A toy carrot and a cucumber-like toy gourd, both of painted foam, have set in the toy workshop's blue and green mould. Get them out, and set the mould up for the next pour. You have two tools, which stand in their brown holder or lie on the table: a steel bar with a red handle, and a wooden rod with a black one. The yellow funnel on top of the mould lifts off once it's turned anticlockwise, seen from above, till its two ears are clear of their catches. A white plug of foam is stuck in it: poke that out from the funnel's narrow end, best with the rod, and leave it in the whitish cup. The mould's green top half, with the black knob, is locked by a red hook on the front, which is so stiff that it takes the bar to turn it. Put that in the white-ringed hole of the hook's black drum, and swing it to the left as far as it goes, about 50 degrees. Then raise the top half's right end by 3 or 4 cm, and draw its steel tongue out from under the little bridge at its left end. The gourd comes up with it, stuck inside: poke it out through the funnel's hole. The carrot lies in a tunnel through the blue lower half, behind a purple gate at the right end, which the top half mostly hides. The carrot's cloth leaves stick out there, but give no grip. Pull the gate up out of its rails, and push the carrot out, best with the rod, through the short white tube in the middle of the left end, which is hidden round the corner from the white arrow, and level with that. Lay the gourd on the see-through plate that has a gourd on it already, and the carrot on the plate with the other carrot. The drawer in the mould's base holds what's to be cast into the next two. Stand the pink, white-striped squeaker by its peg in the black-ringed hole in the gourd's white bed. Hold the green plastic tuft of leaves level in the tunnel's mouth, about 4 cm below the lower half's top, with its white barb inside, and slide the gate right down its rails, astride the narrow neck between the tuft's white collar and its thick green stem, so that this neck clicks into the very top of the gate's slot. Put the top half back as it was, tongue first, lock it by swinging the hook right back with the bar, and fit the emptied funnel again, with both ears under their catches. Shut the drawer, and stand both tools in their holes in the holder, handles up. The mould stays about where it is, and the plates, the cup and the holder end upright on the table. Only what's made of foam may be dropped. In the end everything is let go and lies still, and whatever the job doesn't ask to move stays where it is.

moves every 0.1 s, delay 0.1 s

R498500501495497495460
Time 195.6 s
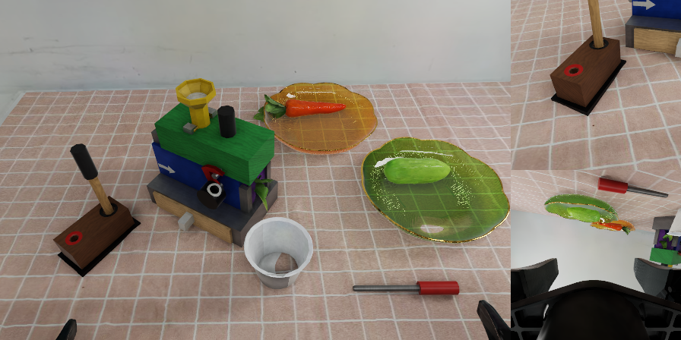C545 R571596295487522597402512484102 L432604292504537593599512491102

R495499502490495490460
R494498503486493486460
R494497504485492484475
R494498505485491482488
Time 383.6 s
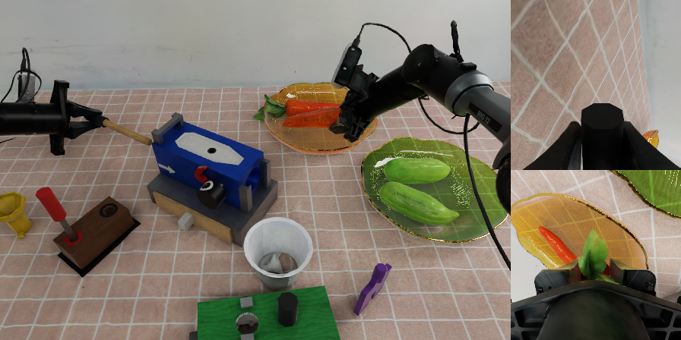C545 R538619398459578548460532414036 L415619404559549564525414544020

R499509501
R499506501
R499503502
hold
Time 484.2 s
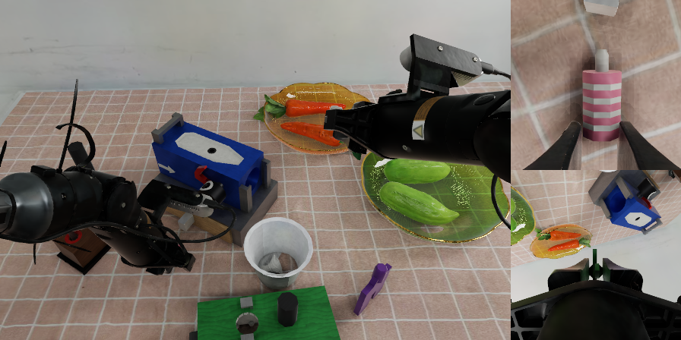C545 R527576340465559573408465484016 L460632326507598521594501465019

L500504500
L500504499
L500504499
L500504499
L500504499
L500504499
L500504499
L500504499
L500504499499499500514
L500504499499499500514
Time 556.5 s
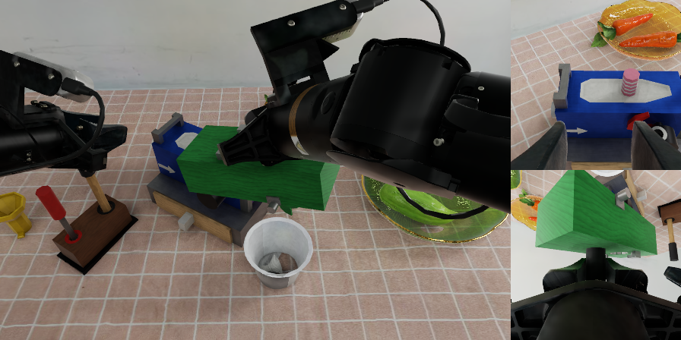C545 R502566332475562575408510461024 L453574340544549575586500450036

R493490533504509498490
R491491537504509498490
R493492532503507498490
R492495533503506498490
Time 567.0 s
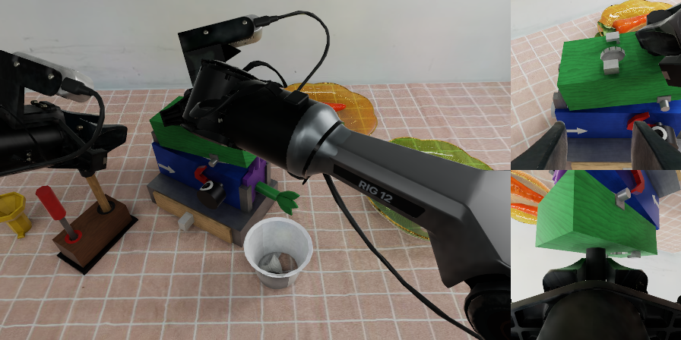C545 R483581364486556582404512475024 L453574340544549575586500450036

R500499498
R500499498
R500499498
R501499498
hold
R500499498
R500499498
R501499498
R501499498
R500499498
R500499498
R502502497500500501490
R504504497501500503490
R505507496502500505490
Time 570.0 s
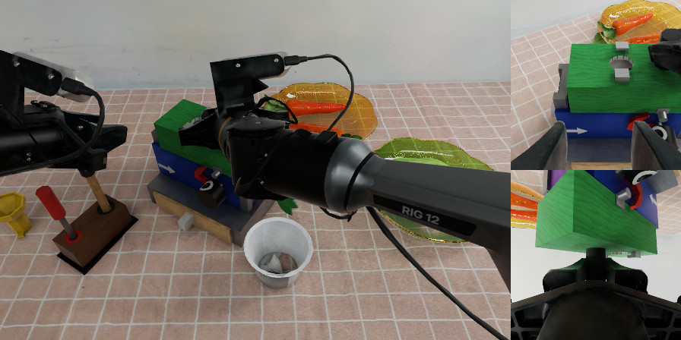C545 R487586361477545586403499475024 L453574340544549575586500450036

R503509499
R503509499
R503509499
R503509499
R503509499
R503508499
R503508499
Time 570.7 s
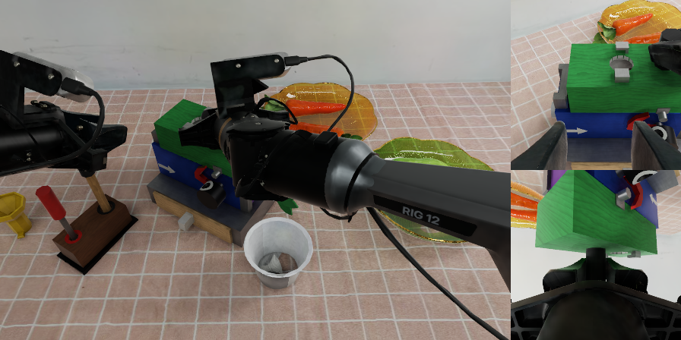C545 R487586361477545586403499475024 L453574340544549575586500450036

R502508499
R503508499
R503508499
R502508499
R502508499
R502508499
R503508499
R502508499
R502508499
R503508499
R502507499
R502508499
R502508499
R502508499
R502507499499501499529
R502508499499501499529
R502507499499501499522
R501503500
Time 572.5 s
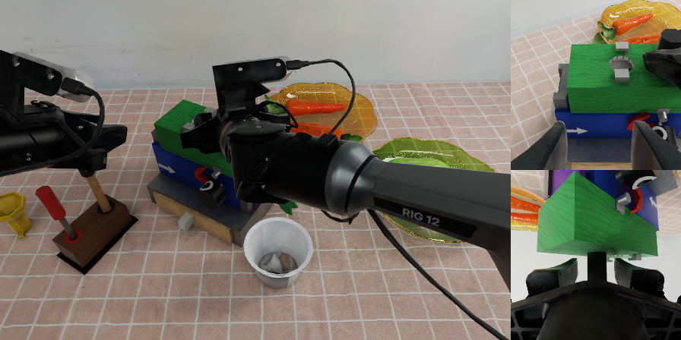C545 R487587361477546586403498476049 L453574340544549575586500450036

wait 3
R501500498
R502499495
R502499495
R502495494
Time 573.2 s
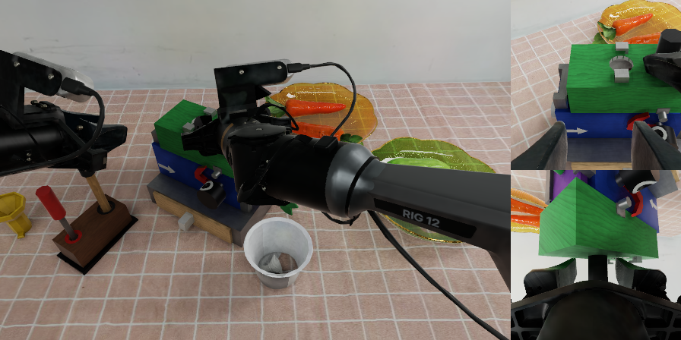C545 R488588361478546586403498476051 L453574340544549575586500450036

R502492493
R502493493
R503495496
R503496498
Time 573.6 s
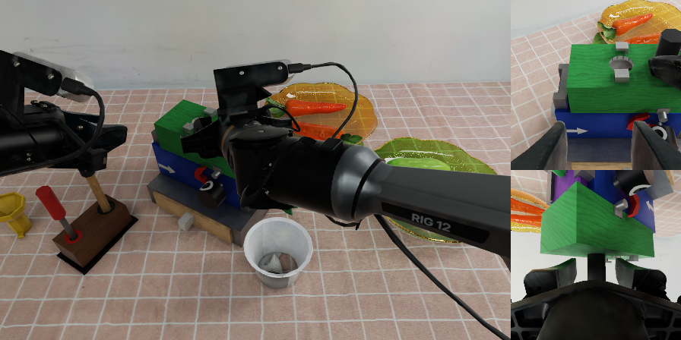C545 R487587359477546586403498475051 L453574340544549575586500450036

R503496499
R503496499
R503496500
R503497500
R503497500
R503497500
R503497500
R503497499
R502497499
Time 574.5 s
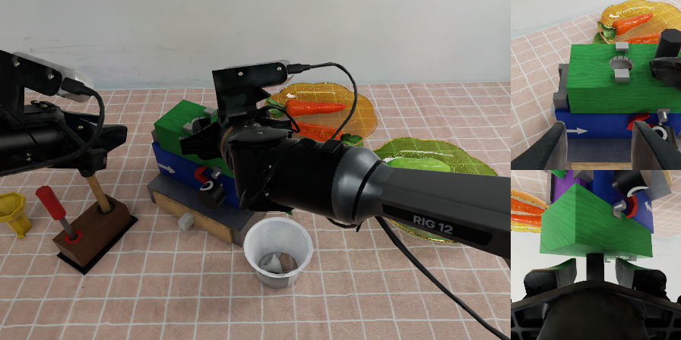C545 R487587358477546586403499474051 L453574340544549575586500450036

R501497500
hold
hold
hold
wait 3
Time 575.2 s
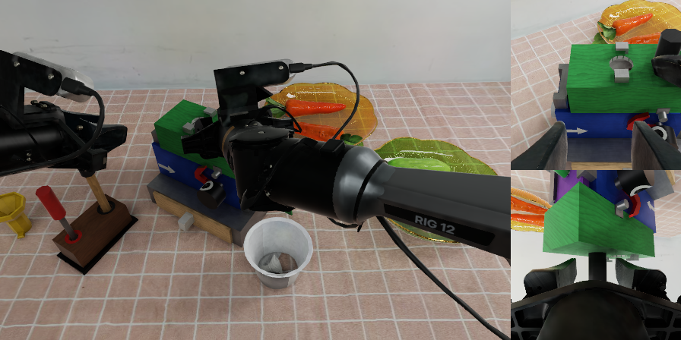C545 R488587358478546586403499475051 L453574340544549575586500450036

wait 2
R502486493 L495499492493496500506
R503473486 L489498485486493501506
R513470480 L484501482484489501500
R522472477499500499500 L480507482484487502500
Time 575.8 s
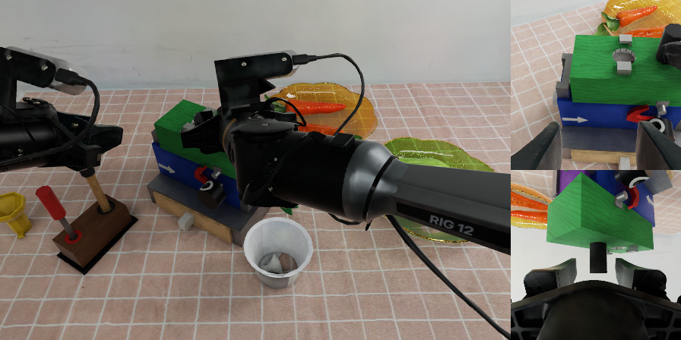C545 R489581356478545586403499476051 L451573338541555573589496454041

R523483480 L482509486487489502500
R529492483497501498500 L481510489489489503500
R534497484497502498500 L481511489491489503500
R539497484497502497500 L479512489491487503500
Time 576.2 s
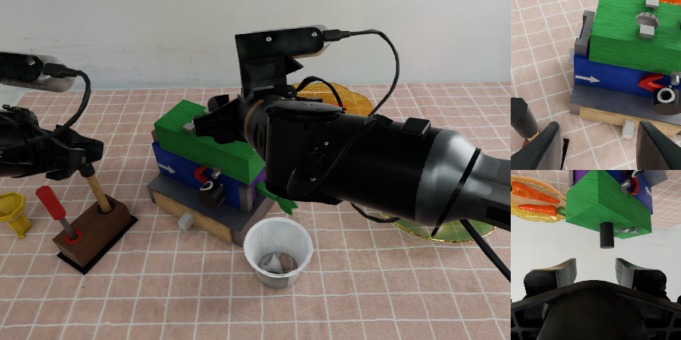C545 R496572349477545586403498476051 L445576333530566569594492467041

R530499490498502498500 L485509492494491502500
R530498491498502498500 L484512492494490502500
R534498489497502498500 L481514492494489503500
R540496487497502497500 L477517490494487504500
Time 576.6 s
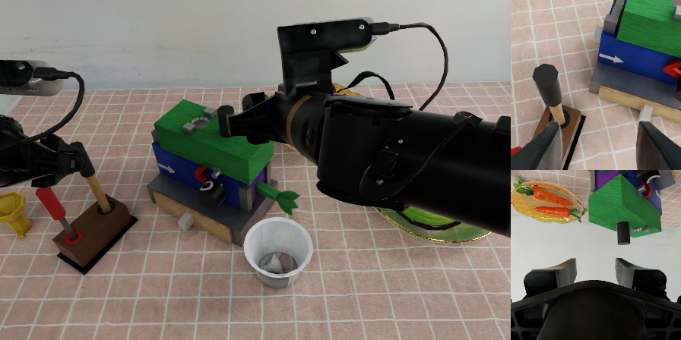C545 R507569345480546586402498478051 L440578330521571567597492479041

R530498491497502498500 L483513493496490503500
R530499490497502498500 L482514493497490503500
R533501487497501498500 L479516494498488504500
R538500484497501498500 L476519493498486505500
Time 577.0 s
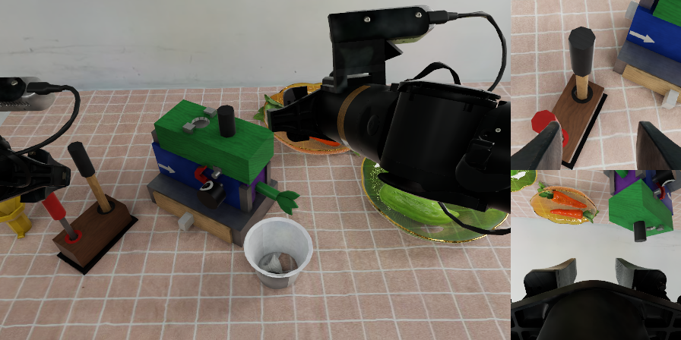C545 R518566341483548586402499481051 L434583327511576564599493491041

R528501488497501498500 L481513496499489504500
R527502487497501498500 L486513500500492503500
R531504484497501498500 L488515504501493503500
R538505481497501498500 L487519505501493503500
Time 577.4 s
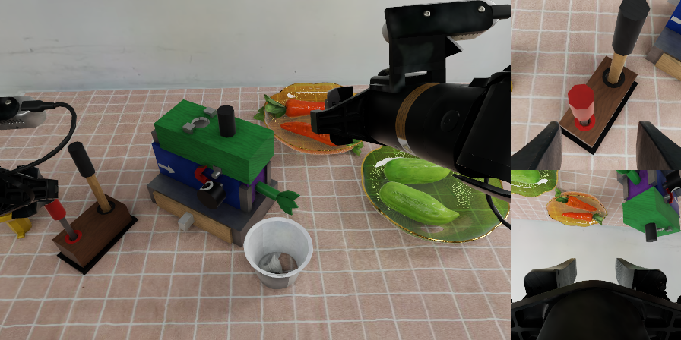C545 R528564336484550585402499482051 L428588325500578563600497504041

R528505486 L490515505501495503500
R527507485 L495510504
R529509482497500499500 L498505504
R532510480 L500504503
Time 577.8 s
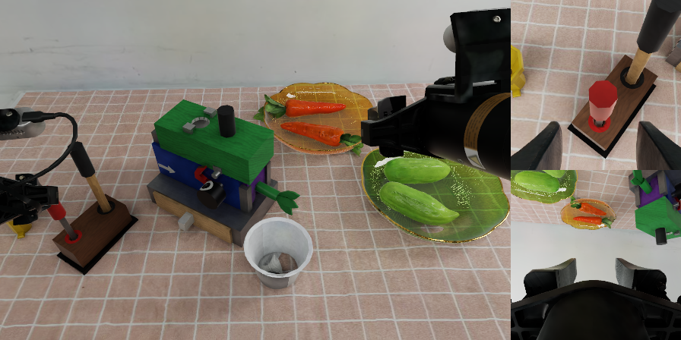C545 R539563330486551585401500484051 L425591325495577563599498510041

R523508485 L500504503
R518509487 L500504503
R514509488 L500504503
R513509489 L500504503
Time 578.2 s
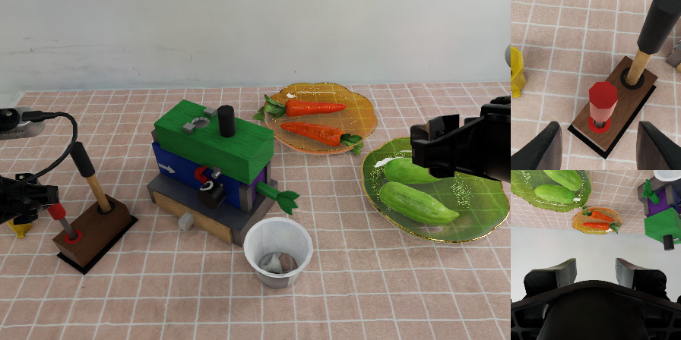C545 R548565324487553584401500485051 L425591325495577563599498510041

R511508491 L500504503
R508507493 L500504503
R505506494 L500504503
R504506495 L500503502
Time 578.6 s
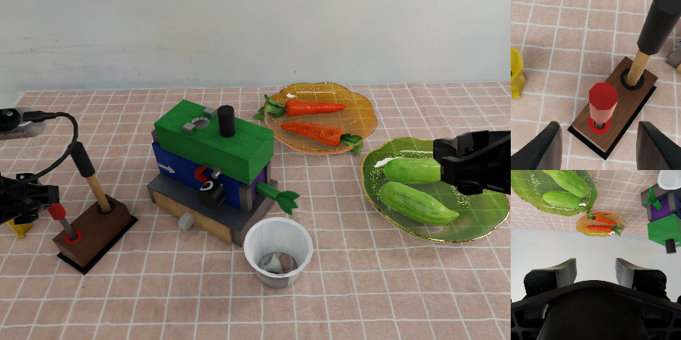C545 R553566321487553584401500485051 L425591326495577563599498510041

R504505496500499500500 L500503501
R504505496 L500503501
R504505496 L500503501
R502505498 L500502502
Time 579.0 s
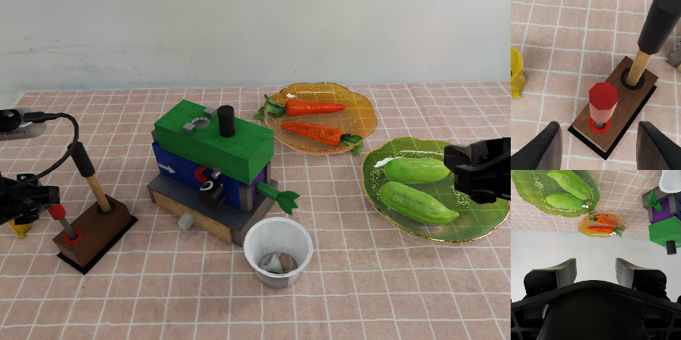C545 R555567319487553584401500485051 L425591326495577563599498510041

R500505500 L500502502
R498504501 L500502501
R497504501 L501502501
R497503501
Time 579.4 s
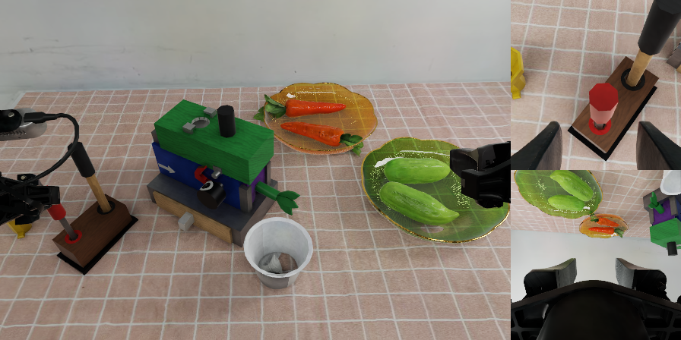C545 R556567318487553584401500485051 L425591326495577563599499510041

R497503501
R497503501
R497503501
R497503501
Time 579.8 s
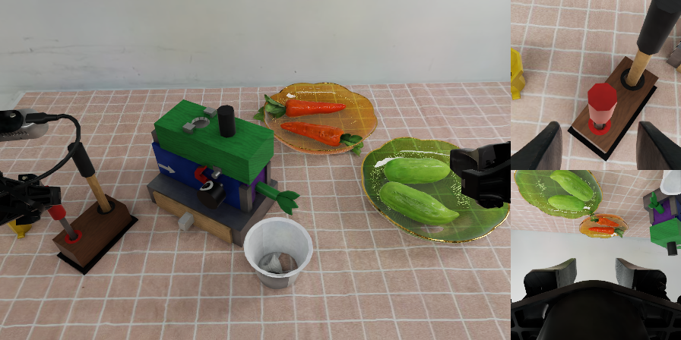C545 R556567318487553584401500485051 L425592326494577563600499510041

R498503501
R498502501
R499502501
hold
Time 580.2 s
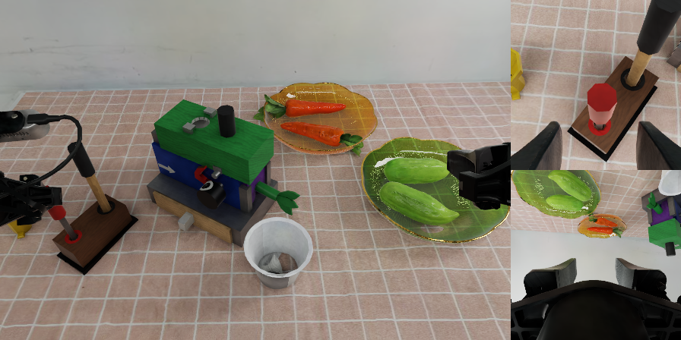C545 R556567318486553584401500484051 L425592326494577563600499510041

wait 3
L500505504
L500511509
L500514512
L500514512
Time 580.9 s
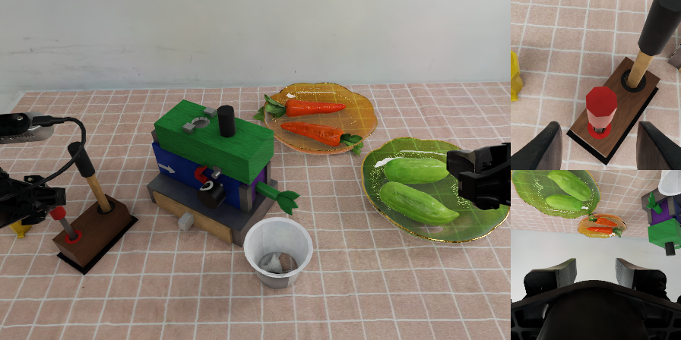C545 R555567318486552584401499484051 L425594328494577563600499510041

L500509508
L500507507
L499507507
L499507508
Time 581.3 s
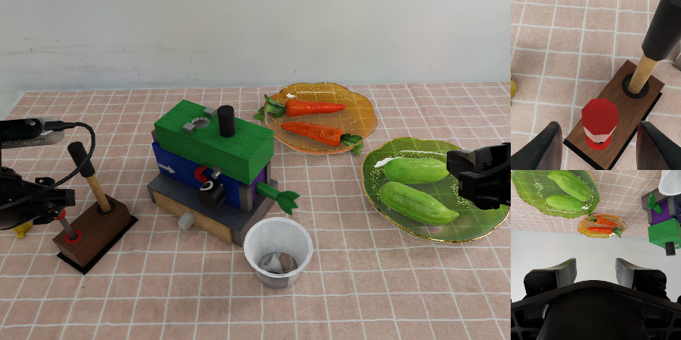C545 R556567318486552584401499484051 L425598331494577563600499510041

L499505505
L499504504
L499505505
L499506506
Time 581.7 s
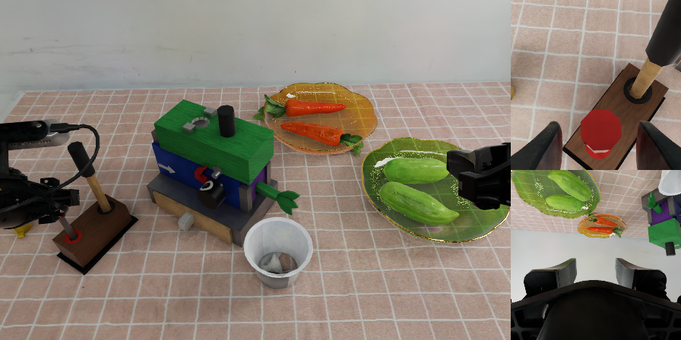C545 R556567318486552584401499484051 L425600333494577563600499510041

L499506506
L500504504
L500501502
hold
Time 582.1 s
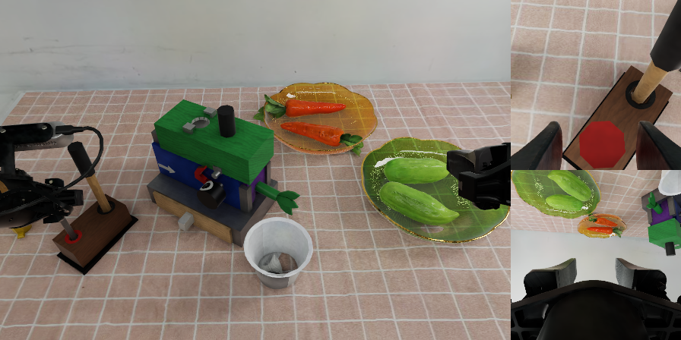C545 R556567318486552584401499484051 L424602334494577563600500510041

hold
hold
L500499500500501501460
L500499500500501500460
L500500500500501500474
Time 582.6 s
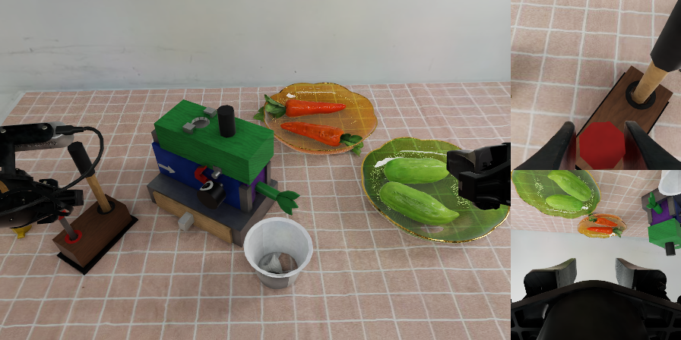C545 R556567318486552584401499484051 L424602334494577563600500510022

L500500500500500500482
L500500500500499500482
L499500500500499499482
hold
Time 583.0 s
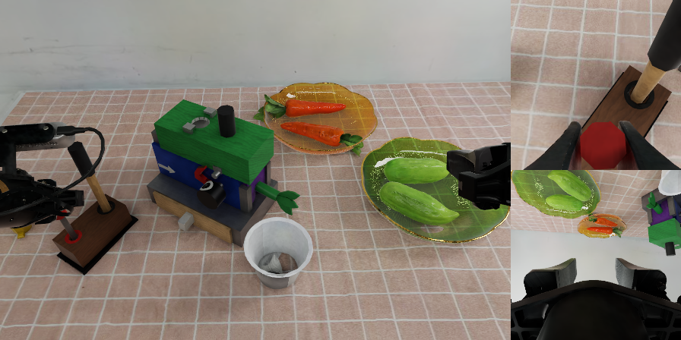C545 R556567318486552584401499484051 L425602334494577563600500509019

hold
hold
hold
L499490500
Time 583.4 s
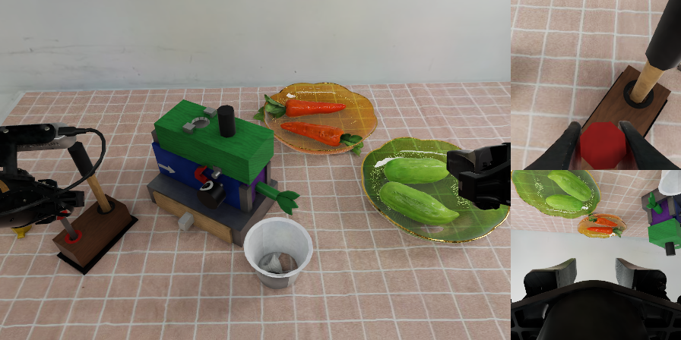C545 R556567318486552584401499484051 L425602334495577563600501508019

L500481500
L500473500
L499467500
L499461499
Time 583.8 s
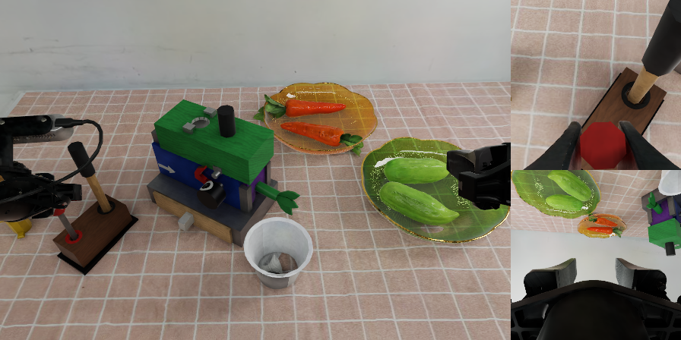C545 R556567318486552584401499484051 L425599334495578562600500508019

L499457499
L515458500500501495490
L532460501499503489490
L541468504497504486490
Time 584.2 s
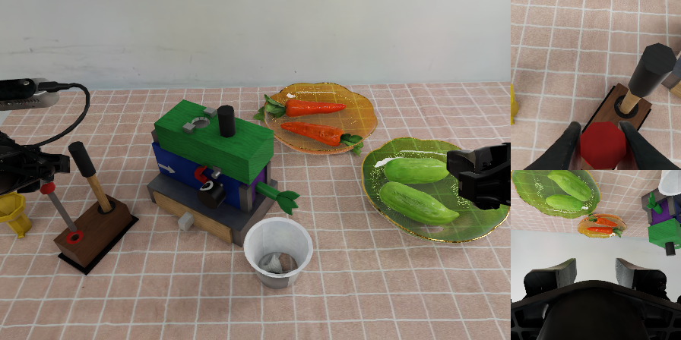C545 R556567318486552584401499484051 L427587335498578562600497508019

L545475508496505485490
L542481511496505486490
L541484513496506488490
L540484515496506488490
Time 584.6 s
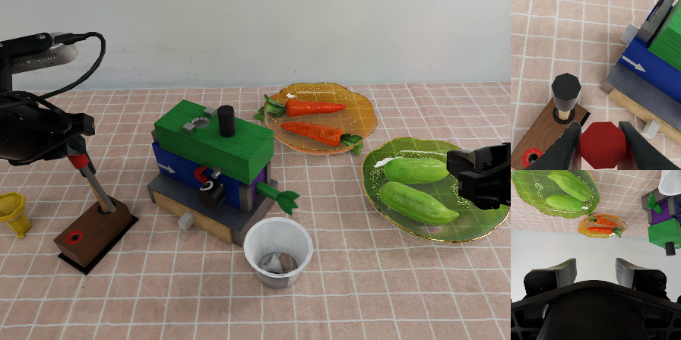C545 R556567318486552584401499484051 L440579339513580559598482503019

L539484516496506489490
L539485517496506490490
L539486518496506490490
L536488517496506491490
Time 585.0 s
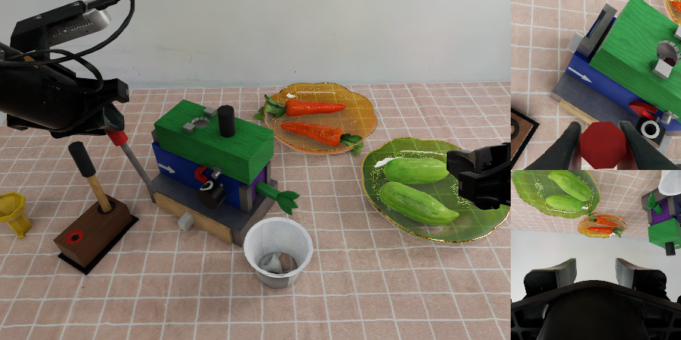C545 R556567318486552584401499484051 L453576346526580554596471497019

L527490511497504494490
L522494508498504495490
L520497507498503496490
L518498507498503496490
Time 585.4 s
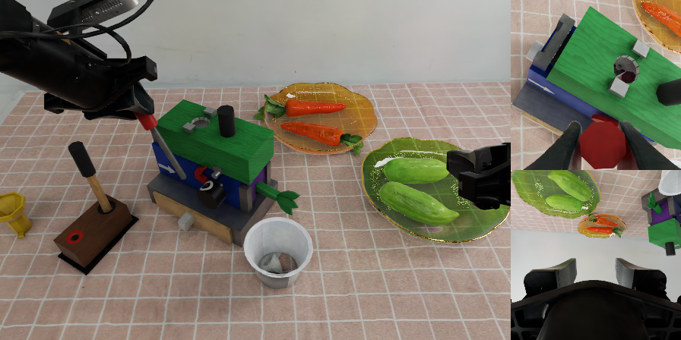C545 R556567318486552584401499484051 L461575351534579551593464494019

L516498506499503497490
L513497503499502497490
L509498500
L506500499
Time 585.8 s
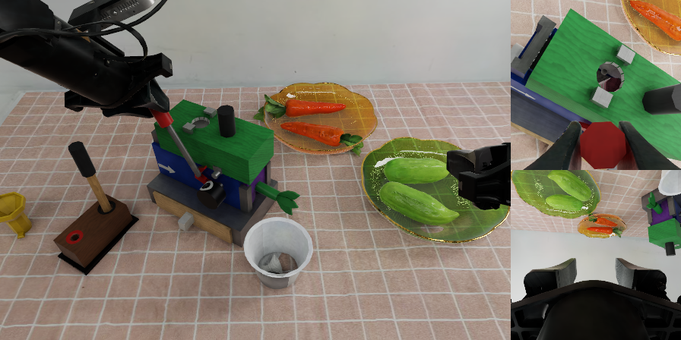C545 R556567318486552584401499484051 L465576353537579548592461493019

L504502498
L503505499
L503506499
L503502500
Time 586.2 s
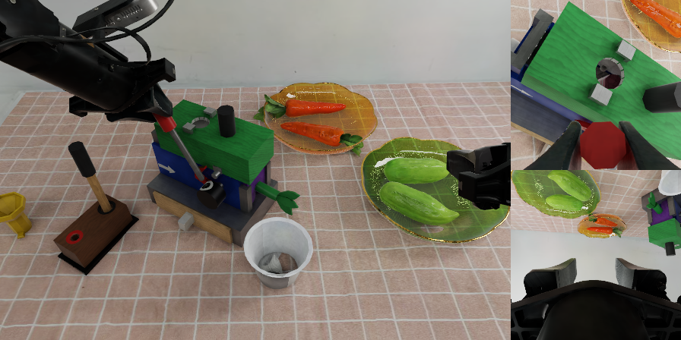C545 R556567318486552584401499484051 L466578353538580547592460494019

L503498500
L503496500
L503496499
L503496499
L502496499
L502496499
L502496500
L502495500
L502495499
L502496499
L502496500
L502496500
L502495499
L502495499
L502496500
L502496500
L502496499
L502495499
L502495500
L502495500
L502496499
L502496499
L502495500
L502495500
L502495500
L502495500
L502495500
L502496500
L502496500
L501496500
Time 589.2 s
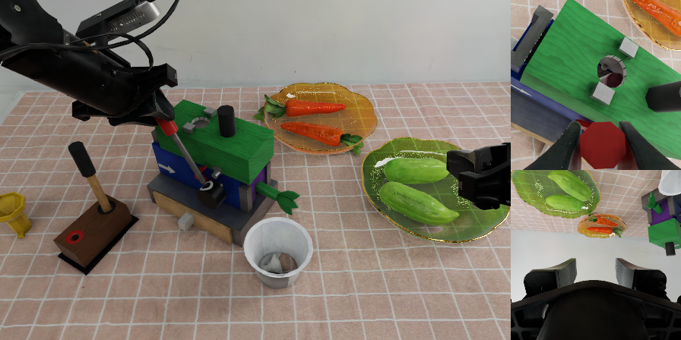C545 R555567318486552584401499484051 L466579353538580547592460493019

L501496500
L501496500
L501496500
L501496500
L501496500
L500496500
L500496500
L500497500
L500497500
L500497500
L500497500
L500496500
L500497500
L500498500
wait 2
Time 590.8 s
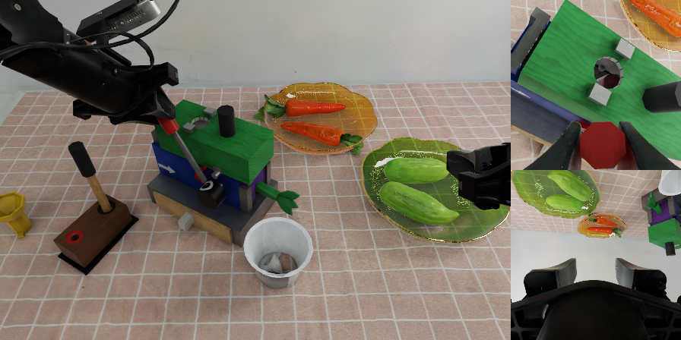C545 R555567318486552584401499484051 L467579353538579548591460493019

hold
L501498500
hold
L501499501
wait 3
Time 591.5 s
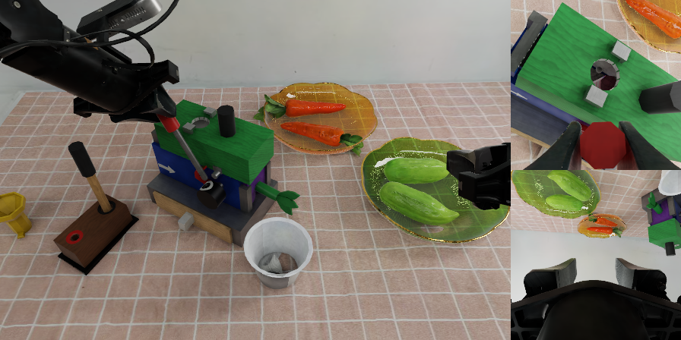C545 R555567318486552584401499484051 L467578353538579548591460492019

hold
hold
hold
L500502500
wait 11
L500504500
L500507501498500500490
L500510501
L500512501497500501490
L500511501
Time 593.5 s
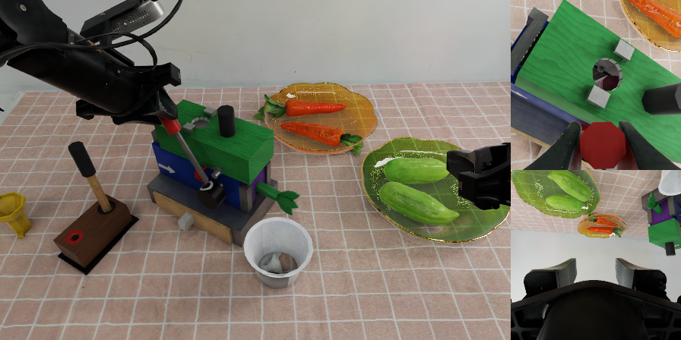C545 R555567318486552584401499484051 L467580354538580547591460493019

L500512501497500500490
L500512501497500500490
L500512501497500500490
L500509500
